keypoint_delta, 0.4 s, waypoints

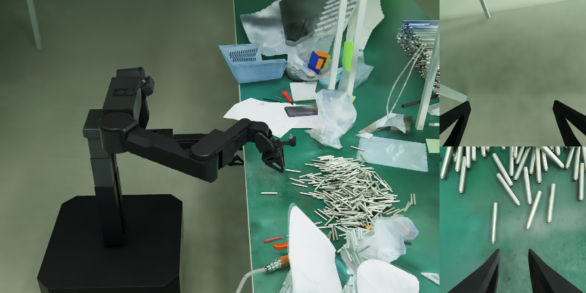R 232 1174 1578, 50 86 -9, -17 0 -98, 32. L 108 1473 2072, 82 56 13, 5 16 -99, 99. Base. Camera 1212, 0 56 83, 100 0 0

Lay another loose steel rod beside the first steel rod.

R521504525502499499495499491 L500500500500499504500501496 B500500501
